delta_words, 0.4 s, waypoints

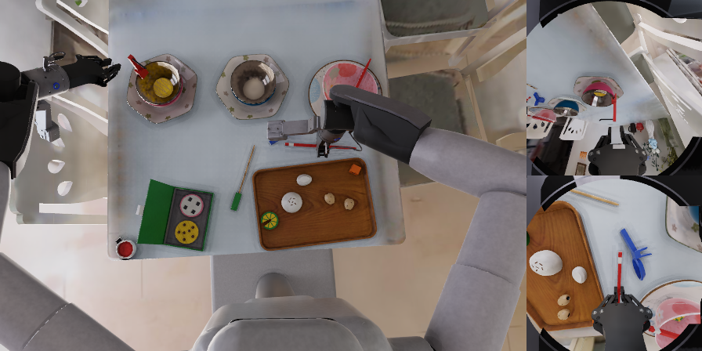R 148 986 235, 0 100 -1, 6 1 100, 6. L -355 836 390, 44 71 55, -80 3 60, 20. Camera 1012, 0 99 15, 100 0 0

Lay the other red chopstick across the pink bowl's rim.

R right 13 up 85 away 34 ccw 16 close 6 L right 0 open 1
